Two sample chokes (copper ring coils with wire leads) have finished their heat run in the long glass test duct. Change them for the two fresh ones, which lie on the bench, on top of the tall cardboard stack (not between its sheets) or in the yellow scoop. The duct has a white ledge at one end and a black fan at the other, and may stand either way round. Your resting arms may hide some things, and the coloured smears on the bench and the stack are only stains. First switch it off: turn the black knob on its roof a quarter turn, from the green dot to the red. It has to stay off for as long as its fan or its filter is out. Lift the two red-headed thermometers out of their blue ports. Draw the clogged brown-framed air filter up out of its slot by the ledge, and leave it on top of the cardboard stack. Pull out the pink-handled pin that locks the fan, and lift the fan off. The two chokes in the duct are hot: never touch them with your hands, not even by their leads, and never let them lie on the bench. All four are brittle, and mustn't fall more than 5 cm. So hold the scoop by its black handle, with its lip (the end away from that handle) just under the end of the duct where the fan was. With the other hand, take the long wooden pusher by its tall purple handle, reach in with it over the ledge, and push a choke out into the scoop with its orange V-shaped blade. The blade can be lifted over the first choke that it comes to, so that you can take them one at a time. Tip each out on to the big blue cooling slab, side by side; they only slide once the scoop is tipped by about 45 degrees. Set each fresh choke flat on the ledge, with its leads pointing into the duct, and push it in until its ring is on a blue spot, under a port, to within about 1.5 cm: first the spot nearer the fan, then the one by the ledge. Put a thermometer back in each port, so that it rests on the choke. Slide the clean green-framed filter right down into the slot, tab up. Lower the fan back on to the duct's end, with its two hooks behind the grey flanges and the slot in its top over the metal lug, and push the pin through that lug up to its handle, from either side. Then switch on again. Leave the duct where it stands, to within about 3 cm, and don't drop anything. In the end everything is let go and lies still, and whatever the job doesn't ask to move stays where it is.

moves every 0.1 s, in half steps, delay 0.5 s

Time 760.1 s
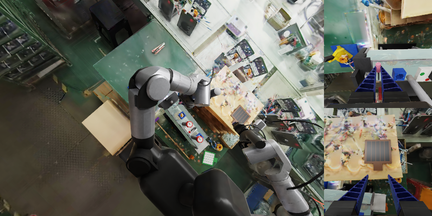C579 R646680245538585537569500428060e636604160 L562702282500600500563500423014e506603283

L497510497
L495510497
L495510497
L497510497
L497508497
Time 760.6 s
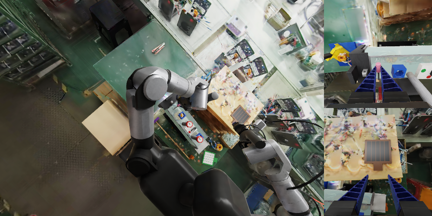C579 R646680245538585537569500428060e636604160 L560703278500600500563500422014e504602283

L498504499
hold
hold
hold
L499500498501500502517
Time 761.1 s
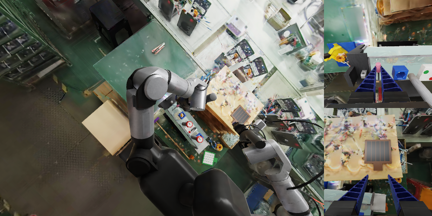C579 R646680245538585537569500428060e636604160 L559705278501600500563499423014e504603283

L499500498501500502517
L500500500500500500514
hold
hold
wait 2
L500470500
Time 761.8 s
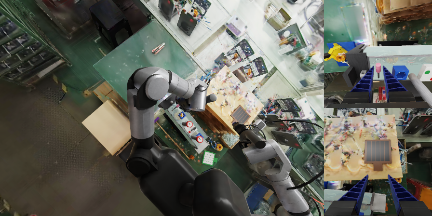C579 R646680245538585537569500428060e636604160 L559706277500600500563500422029e505602283

L500444500
L481438520
L453446538
L441474541
L446496536
L448506531
L465502522
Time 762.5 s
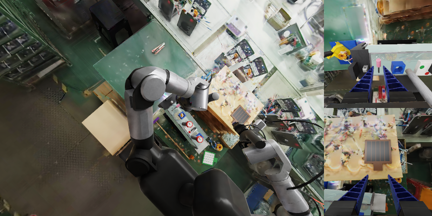C579 R646680245538585537569500428060e636604160 L557699278500600500563500422029e501601282

L478514512
L488522508
L487526504
L492516502
L496514501
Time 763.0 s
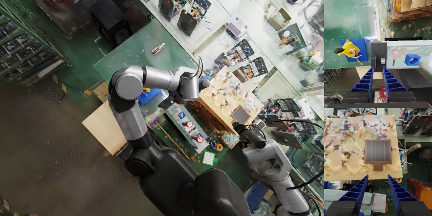C579 R646680245538585537569500428060e636604160 L545695287500600500563500423029e486604282

L500514500
L498514499
L499512498
L499510498
L499510498
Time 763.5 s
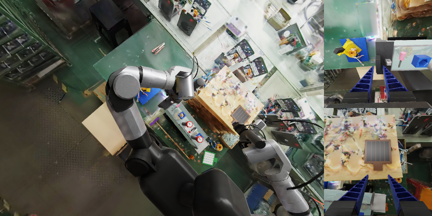C579 R646680245538585537569500428060e636604160 L542699289500600500563500423029e484606282

L498510501
L498508499
L499504498500500500471
L499502498500500500471
L500502500501500502484
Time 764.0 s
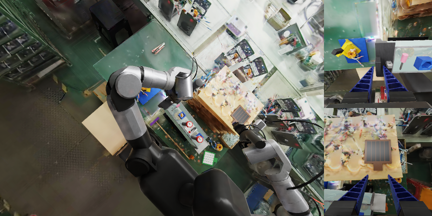C579 R646680245538585537569500428060e636604160 L542702289500600500563500423029e485606283

L500502500501500502487
L500502500500500500487
L500502500500500500487
hold
hold
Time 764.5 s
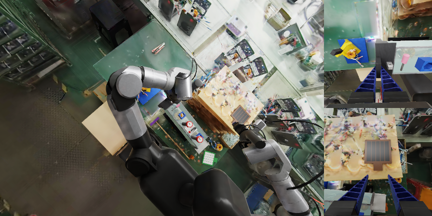C579 R646680245538585537569500428060e636604160 L542703289500600500563500423014e485607283

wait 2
L498480501
L498458501
L501442502
L501442502
L484456525
L469470546
L475484536
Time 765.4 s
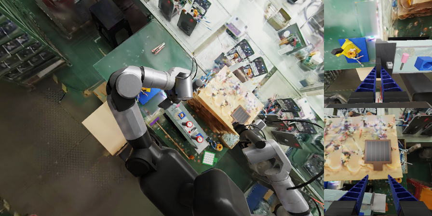C579 R646680245538585537569500428060e636604160 L541701289500600500563500423014e484606283

L482502540
L481512557
L481516557
L504526551
L522538548
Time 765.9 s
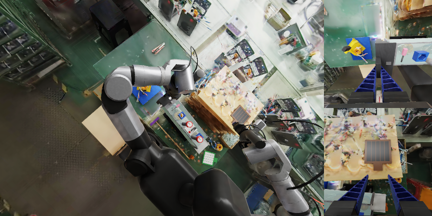C579 R646680245538585537569500428060e636604160 L537691294500600500563500422014e479607281

L528544548
L517530533
L517530533
L526538541
L530544548
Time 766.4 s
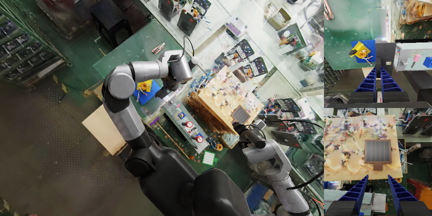C579 R646680245538585537569500428060e636604160 L536695307500600500563500422014e481608282

L520528534
L522528535
L530536541
L534544549
L522528533
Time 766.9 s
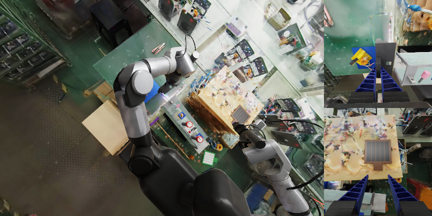C579 R646680245538585537569500428060e636604160 L542705317500600500563500422014e494609286

L522528533
L530536541
L533542545
L522528533
L515526523
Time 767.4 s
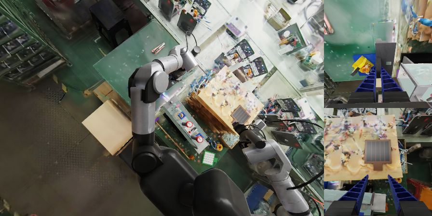C579 R646680245538585537569500428060e636604160 L548714326499600500563500422014e507617289

L511528518
L510530512
L508522508
L507516504
L504514501
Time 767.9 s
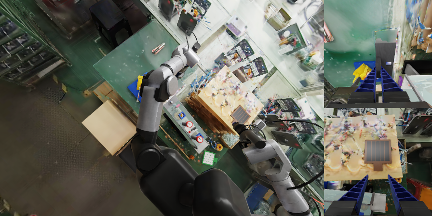C579 R646680245538585537569500428060e636604160 L554723335499600500563500422014e519628290

L504512499
L504510499
L506508500
L504508501
L506508498
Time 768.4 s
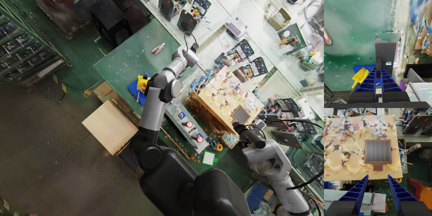C579 R646680245538585537569500428060e636604160 L555729338499600500563501423014e523636289

L504508499
L506504498
L506500498
L506500498
L504500499
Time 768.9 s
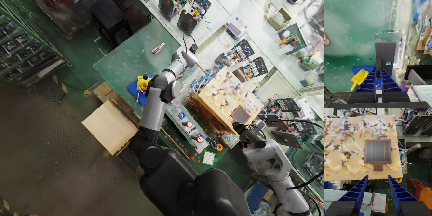C579 R646680245538585537569500428060e636604160 L555732338499600500563501423014e524639289

L504500499
L504500499
L504500499
L504500499
L504500499
L503500497
L503500497
L503500497
L503500497
L503500497
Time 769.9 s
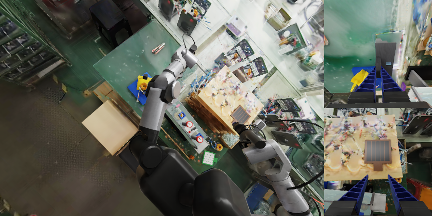C579 R646680245538585537569500428060e636604160 L555733338499600500563501423014e524639289

L504500499
hold
hold
hold
hold
hold
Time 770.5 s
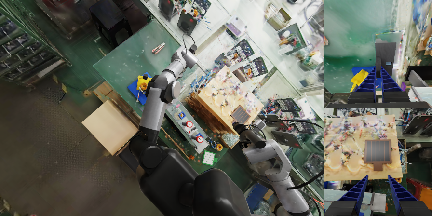C579 R646680245538585537569500428060e636604160 L555733338499600500563501423014e524639289

hold
R491492496501512512500 L501500498500500500523
R483486492505522526500 L501500498500500500523
R484478494508526529500 L500498500500500500518
R485480492506528529500 L499496502
R483480490504528530500 L499496502
R485480492506526529500 L499498502
R483480492506526529496 L497468503
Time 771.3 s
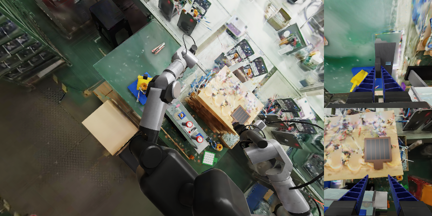C579 R644680244535587535565505424060e636604160 L556733337500600500563500422025e525640289

R483482492506528529500 L497438503
R486482494505524526500 L481434491
R488484493505520524500 L463448471
R490488494503518520500 L457460466499504502500
R492490494503518518500 L458472460
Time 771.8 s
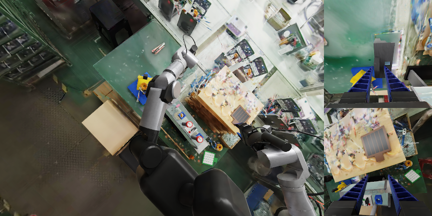C579 R639675242518593533541524412060e638604156 L556732337500600500563500422035e523638289

R488488495503516518500 L450480456501502504500
R488486495503516520500 L443482452501504504500
R495492497501510512500 L469490469
R497494497503512512495 L467492470
R488490495503516518495 L456490460
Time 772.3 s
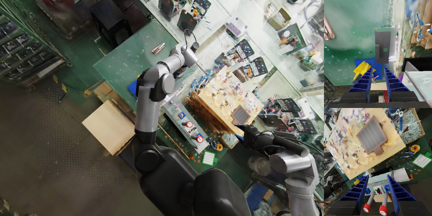C579 R635671240504594535517533407057e639604151 L549719332500600500563500422035e512623290

R488488493503518520500 L442488450
R493492498503510512500 L468494467
R493494498503510512500 L471502464503502495500
R487490497503514518500 L460506455504502493500
R488488495503518520500 L450508441502500491500
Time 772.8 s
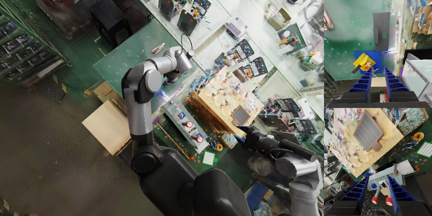C579 R632668238495593537500537407054e639605148 L539715323498600501561502421035e498614288

R493492498501510512500 L473504464
R493494496501510512500 L477514461504500491500
R488490495502514516500 L470524452506498486500
R488488495503518520500 L461530436503498482500
R491494498503510512500 L480516460503500489500
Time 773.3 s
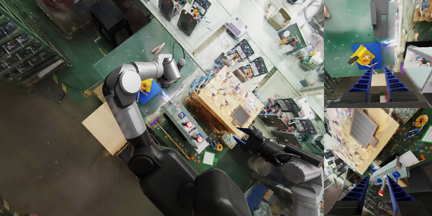C579 R630665237487591540483538409053e640606144 L528715313502600503561501421035e480613284

R493494496503510512500 L485524461503498487500
R488488495503516518500 L481536455507496481500
R490488494503518520500 L471544440505494480500
R488488495503516520495 L475542439506496478500
R486488494503518520495 L475544439506494476500
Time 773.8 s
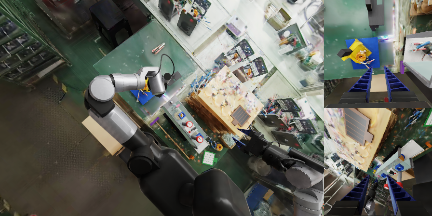C579 R627663236480587544467536413053e640607139 L521719302512599508562498422035e460619275

R486488496503518520500 L475544439504494478500e451522420
R486490494503516520500 L477544440505494480500e458524418
R488488493503516520500 L478544437507494479500
R488488493503518520500 L482542436506494478500
R488488495503518520500 L496540435507496481505
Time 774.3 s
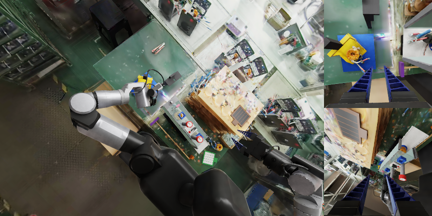C579 R624660235473582550450532420050e640608134 L516728292530594516564493423035e444627260

R486490494503516520500 L503540435509496487505
R488490493503516520500 L517536433508496485500
R493496496501510512500 L530530436510496491500
L539526439512496497500
L547518443510498497500
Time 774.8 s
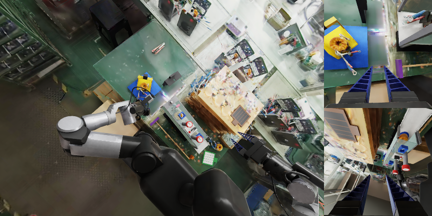C579 R621656233467575558432524430048e639609126 L510738278546585525565487425036e434636237

L531512462
L527508470504498499500
L528508474506498500500e532528437
L527506472504498499500
L521504478504500499500
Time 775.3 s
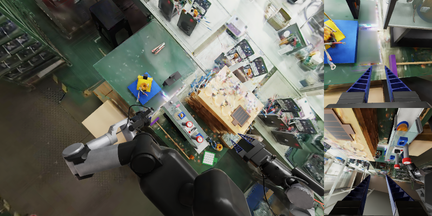C579 R619654232465570562425518437048e638610122 L515746263550579535566492425039e435652210

L517504481
L514504484502498499500
L511504487e517508472
L511504487502500499500
L510504491
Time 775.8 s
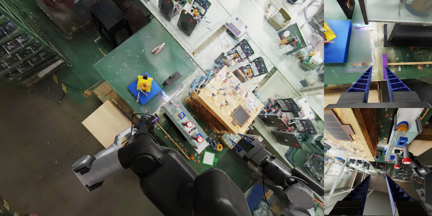C579 R619655232465570562424517437048e638610122 L521749256550577539566496425039e442659195

L509504489
L510502491502500499500
L508502492
L504502493
L503500497
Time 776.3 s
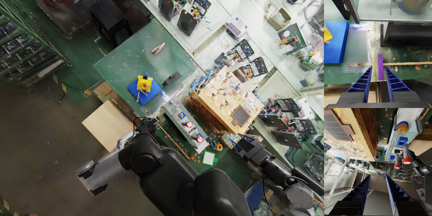C579 R619655232465570562424517437048e638610122 L524750253549576541566497425039e446661189

hold
hold
hold
hold
hold
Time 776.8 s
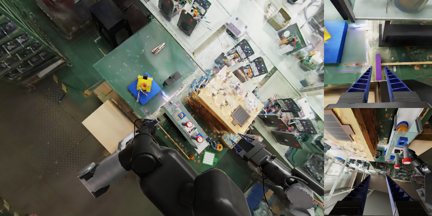C579 R619655232465570562424517437048e638610122 L525750251549576542566498425039e447662187

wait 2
L510514507
L519528516
L513522511
L511520509
L511524511500498500500
L512522513
L506514507
L504512505e497512519
L504514505e496514522
L505514505
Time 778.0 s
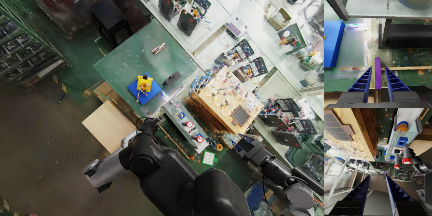C579 R619655232465570562424517437048e638610122 L529755254550576542567498425039e449668189

L505512503
L503510503
L503510503
L503510503
L503508503
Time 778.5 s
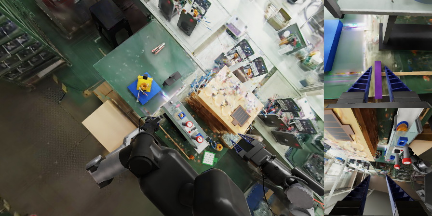C579 R619655232465570562424517437048e638610122 L531758256550576543567498426039e451673192

L501506502499498502461e496504514
L498504501498498501461e495502512
L501500498500502500475
L498500501500500500483
L496500501500500500483
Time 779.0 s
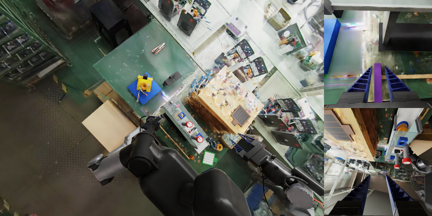C579 R619655232465570562424517437048e638610122 L532760257550576543567498426039e451675193

L498500501500500500483
hold
hold
hold
hold
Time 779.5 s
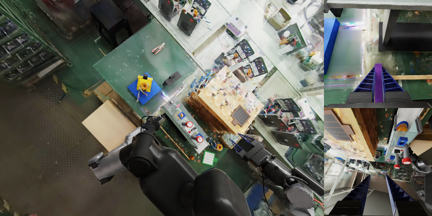C579 R619655232465570562424517437048e638610122 L533761257549576542567498426018e450674196

L482466517498498499490
L465434532493500498490
L459440545487502497490
L457460547478502496490
L464476543482502497490
L479466529481502497490
L482460511470502498490
L499446502469504500490
L507444490468502503490e502424591
L516440481469504500490e511426578
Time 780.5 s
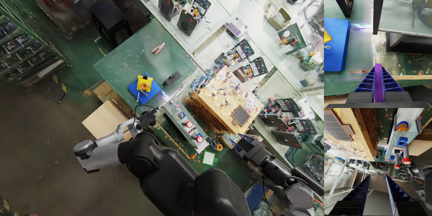C579 R619655232465570562424517437048e638610122 L524750265552579532567486427018e438662215

L514440482469504500490
L512442482469504500490
L513442486469504500490
L509436487469500502490
L509428487469496500490
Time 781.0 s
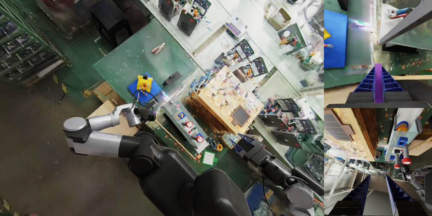C579 R619655232465570562424517437048e638610122 L523738265553585507566464434018e435643240

L504414491472490495490
L501400496476484494490
L512398505479476498490
L526400511482472501490
L556418522483474507490
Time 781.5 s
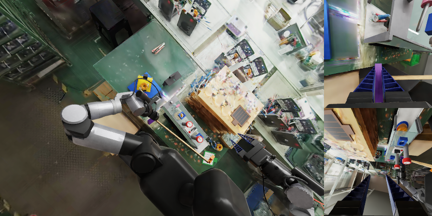C579 R619655232465570562424517437048e638610122 L526721258553582480565445447018e438630251

L582436533483474513490
L582452533486480510490
L568462529490484509490
L561466526490484509490
L543474519495490504490
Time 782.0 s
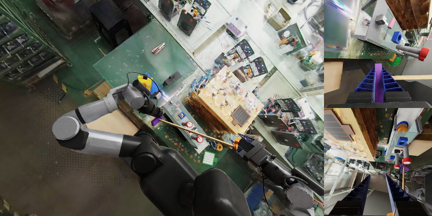C579 R619655232465570562424517437048e638610122 L531697258559576473572435475018e437629247

L543476519495490505490
L556472522490484509490
L565466523490484509490
L545476519493490504490
L546478510493488506490
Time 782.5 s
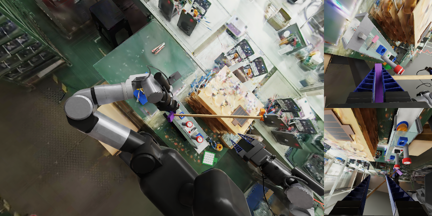C579 R619655232465570562424517437048e638610122 L548686265556579473581441496018e449621265

L560478508491482511490
L572472507492484508490
L546480508495488505490
L547486497495488505490
L561490487493482510490
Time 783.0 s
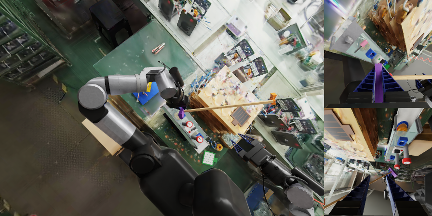C579 R619655232465570562424517437048e638610122 L561680269553581473585448510018e461616275

L572486484493480510490
L546490493497490505490
L542494486498490507490
L555500472496482509490
L565500465496482509490
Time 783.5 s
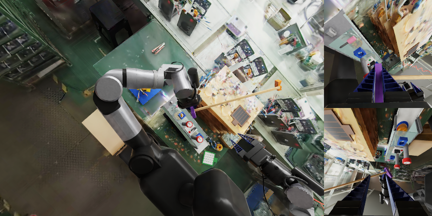C579 R619655232465570562424517437048e638610122 L574677269549583475586457527018e475611281

L542500478498488507490
L542502478498488507490
L553506468497484511490
L558506461497484511490
L543502476498488507490
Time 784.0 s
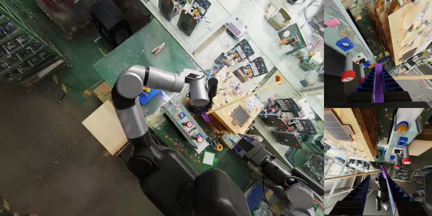C579 R619655232465570562424517437048e638610122 L588676263545586478585466541018e491606284

L534502482499490504490
L534502482497490505490
L530502481499492504490
L525500487499492504490e534484480
L522500490499494504490
